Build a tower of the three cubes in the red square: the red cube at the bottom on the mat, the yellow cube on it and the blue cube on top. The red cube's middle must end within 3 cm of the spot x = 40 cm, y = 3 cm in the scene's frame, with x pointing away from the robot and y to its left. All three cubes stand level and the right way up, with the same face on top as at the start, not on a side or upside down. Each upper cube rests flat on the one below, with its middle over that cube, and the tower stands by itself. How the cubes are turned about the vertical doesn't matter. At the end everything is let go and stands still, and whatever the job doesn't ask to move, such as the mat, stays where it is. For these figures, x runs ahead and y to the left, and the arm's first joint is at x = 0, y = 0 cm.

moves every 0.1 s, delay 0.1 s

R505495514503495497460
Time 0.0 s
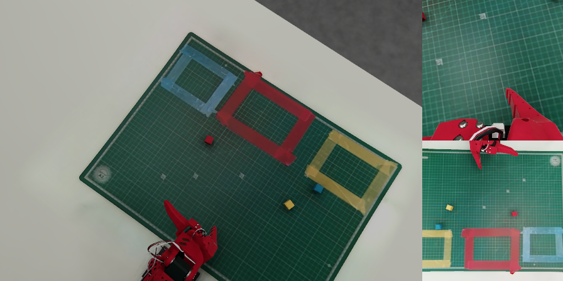C579 R498680242531586540569508428114

R510491527505490493460
R506494517503493496460
R503497520503491495460
R503497531506486493462
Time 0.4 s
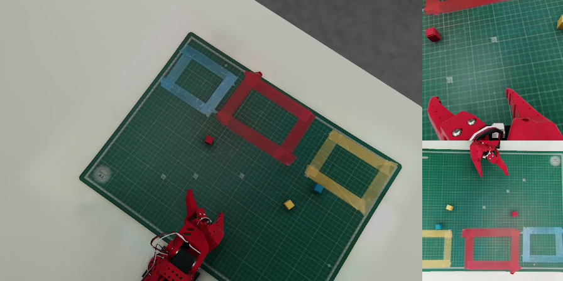C579 R501677252534580550576508436059

R500499520503490495475
R498499520503490496490
R497498531506487493500
R494500535507485493500
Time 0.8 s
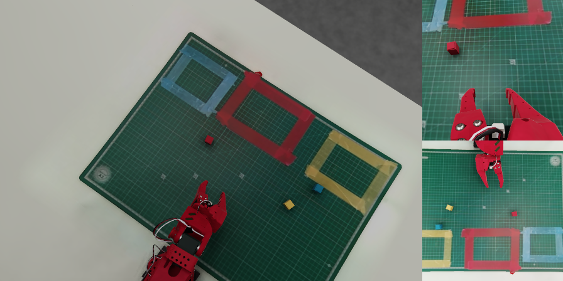C579 R501676263531572562586507449035

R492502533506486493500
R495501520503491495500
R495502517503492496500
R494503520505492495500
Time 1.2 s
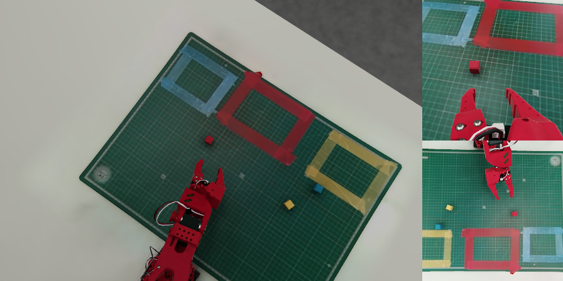C579 R500676273527565571592504461035

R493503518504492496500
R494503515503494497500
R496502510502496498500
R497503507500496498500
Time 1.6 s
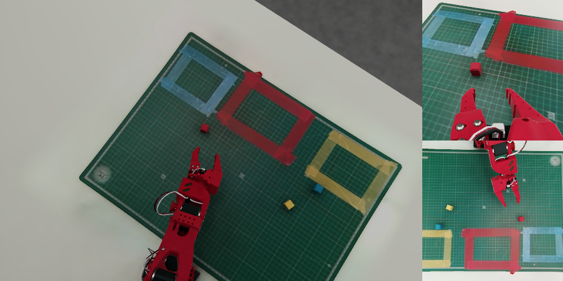C579 R498677279524559577595503468035

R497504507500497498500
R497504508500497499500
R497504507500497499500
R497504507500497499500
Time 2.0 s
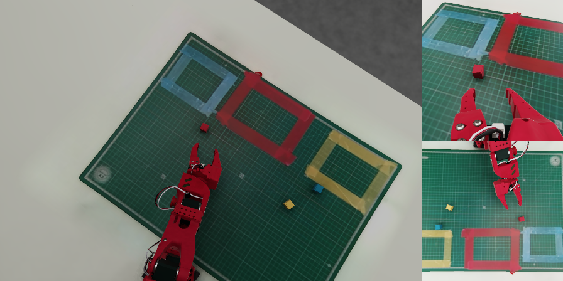C579 R497678282523559578596502471035

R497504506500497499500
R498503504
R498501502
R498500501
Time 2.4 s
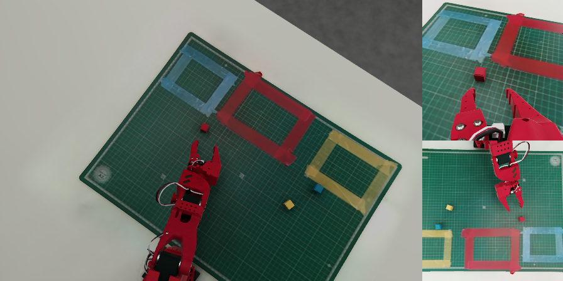C579 R497679284522558578596502472035

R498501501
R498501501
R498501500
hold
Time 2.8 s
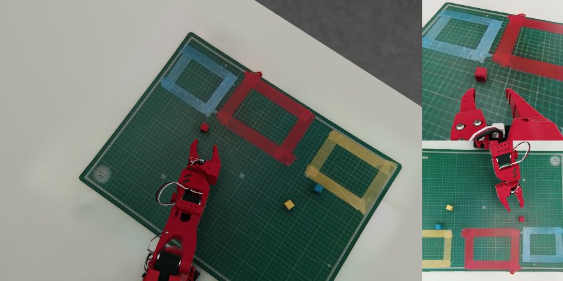C579 R497679284521558579596501473035

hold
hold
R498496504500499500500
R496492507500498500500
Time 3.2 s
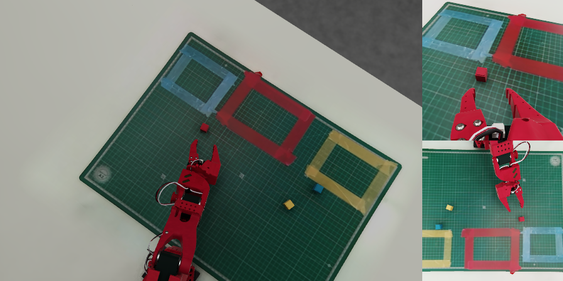C579 R496679285521558579596501473035

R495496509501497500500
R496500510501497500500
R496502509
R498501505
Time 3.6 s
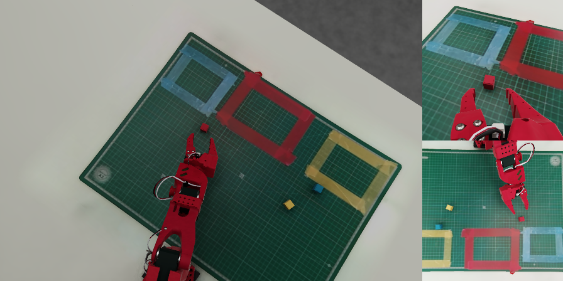C579 R494678289518557580597501478035

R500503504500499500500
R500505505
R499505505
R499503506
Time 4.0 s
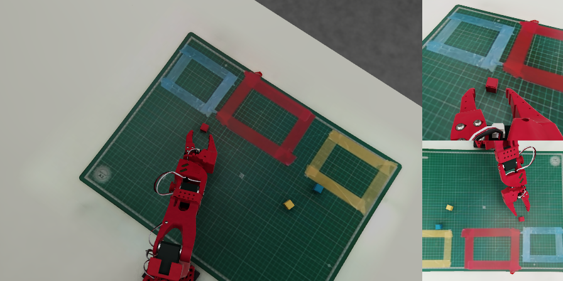C579 R494680290517558580598501479035

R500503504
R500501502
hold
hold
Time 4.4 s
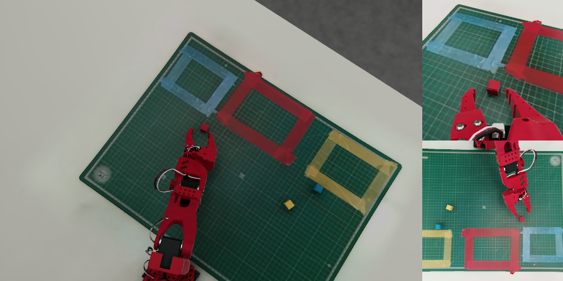C579 R494680291517558580598501479035

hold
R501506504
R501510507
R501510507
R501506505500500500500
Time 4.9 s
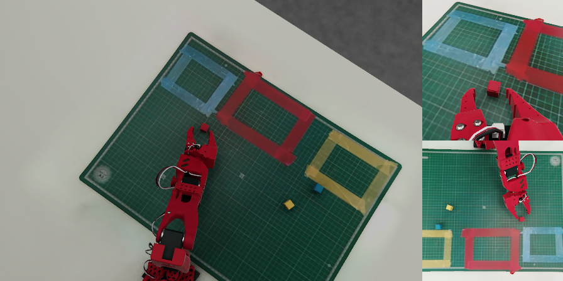C579 R494684294517558580598501479035

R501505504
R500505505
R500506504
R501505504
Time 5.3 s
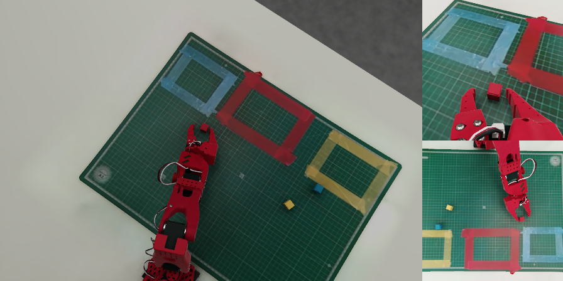C579 R494686295516558580598501479035

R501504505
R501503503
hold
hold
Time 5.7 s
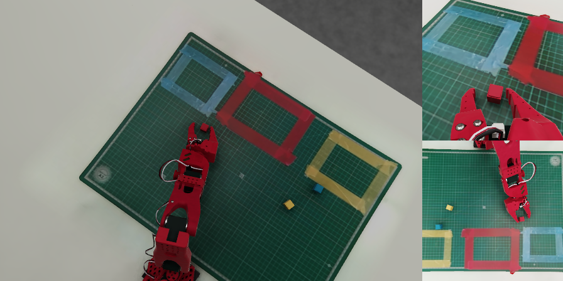C579 R494687296516558580598501479035

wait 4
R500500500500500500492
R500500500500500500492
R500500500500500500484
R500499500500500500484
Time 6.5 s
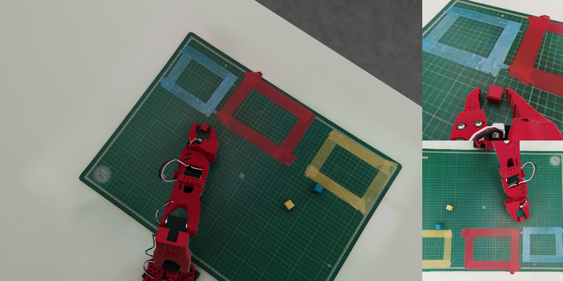C579 R494687297516558580598501479027

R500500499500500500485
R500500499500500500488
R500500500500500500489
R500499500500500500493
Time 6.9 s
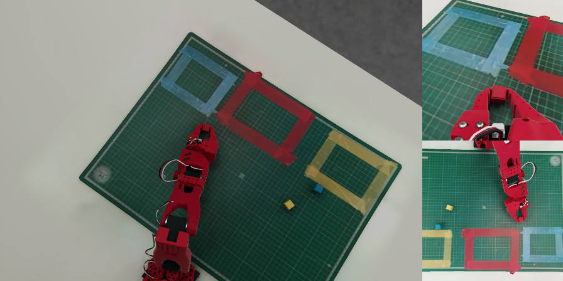C579 R494687297516558580598501479016

R500500499500500500493
R503491500500501500493
R506481502
R514479504500504500490
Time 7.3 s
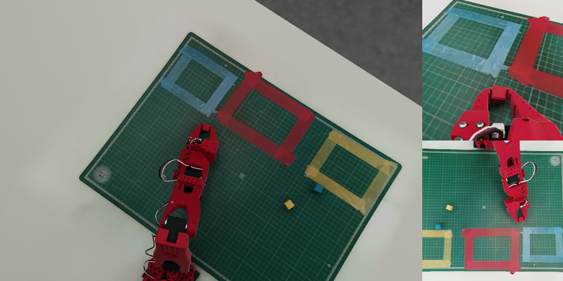C579 R494684297516559579598501479016

R519482505501506500490
R530488505501509499490
R536491505501511499490
R534494504501510500490
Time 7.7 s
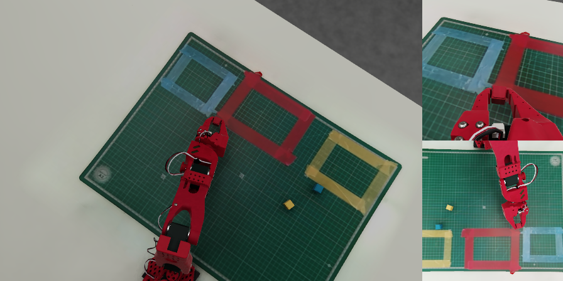C579 R505677300525556579595501469016

R534501501499510500490
R536502501500510500490
R535503500500510500490
R520501500500505500490
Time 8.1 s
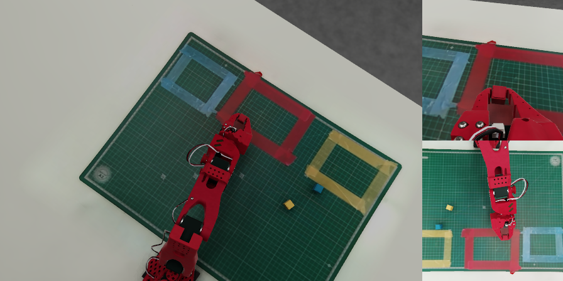C579 R518678301536556575590501456016

R516504499500504500490
R518507499500505500490
R520508498499505500490
R515504499499504500490
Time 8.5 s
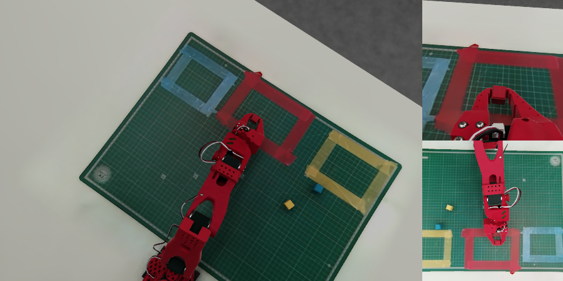C579 R524680301539556573588501452016

R513503499500503500490
R510503498
R507505499500502500490
R506506500
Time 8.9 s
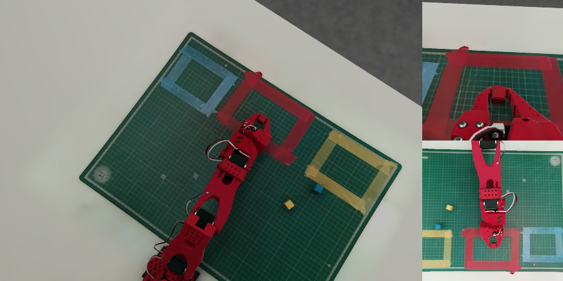C579 R527681301542556572586501449016

R507507499
R508506499
R506505499500502500490
R504503499
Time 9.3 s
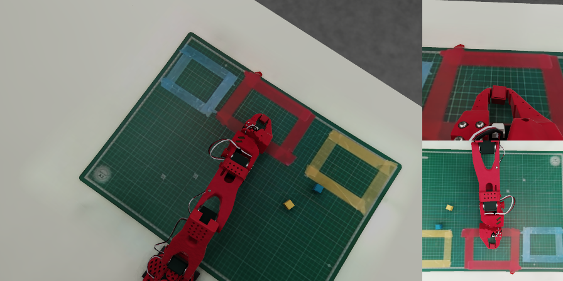C579 R529684302542557571586501448016

R504500499
R504500498
R503500498
R503501498
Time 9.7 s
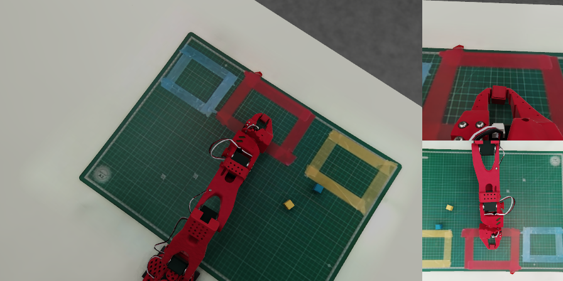C579 R529684302543556571586501448016

R502501498
R502501499
R501501499
hold
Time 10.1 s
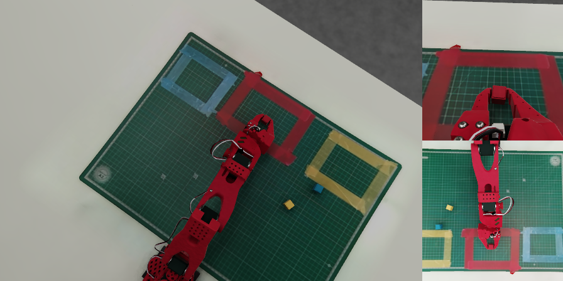C579 R530684302543556571585501447016

hold
hold
R502501501
R503504502
R503505501
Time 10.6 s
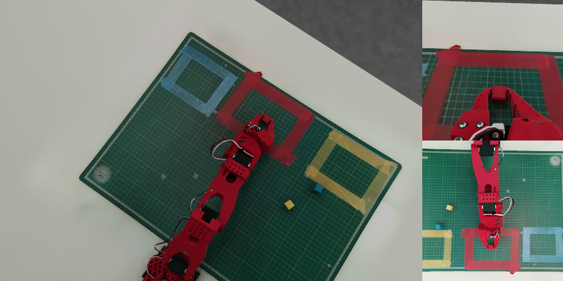C579 R530685302543556571585501447016

R502505501
R502506501
R501505500
hold
